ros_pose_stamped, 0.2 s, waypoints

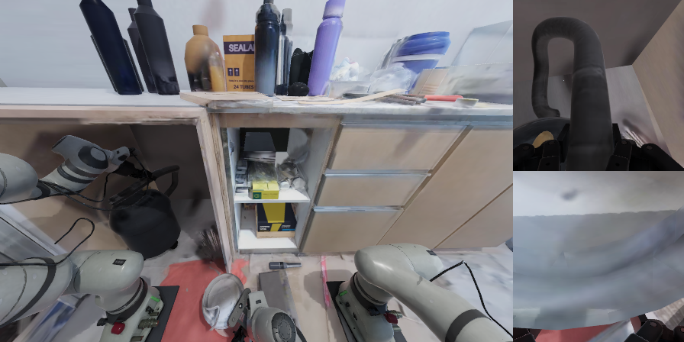R -43 42 68, 26 38 -89, 83 -56 0, 88. L 456 566 469, 49 -35 -80, -28 -93 24, 47. Camera -223 -4 949, 84 -3 -54, -3 -100 2
right_pose: {position: {x: -0.0426, y: 0.0424, z: 0.0683}, orientation: {x: -0.858, y: -0.455, z: -0.212, w: 0.110}}
right_gripper: {position: 0.0882}
left_pose: {position: {x: 0.4561, y: 0.5659, z: 0.4694}, orientation: {x: 0.942, y: -0.104, z: 0.279, w: 0.158}}
left_gripper: {position: 0.0473}

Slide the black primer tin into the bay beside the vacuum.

right_pose: {position: {x: -0.0425, y: 0.0423, z: 0.0683}, orientation: {x: -0.858, y: -0.455, z: -0.211, w: 0.111}}
left_pose: {position: {x: 0.4592, y: 0.5735, z: 0.4714}, orientation: {x: 0.941, y: -0.116, z: 0.273, w: 0.161}}
left_gripper: {position: 0.0074}
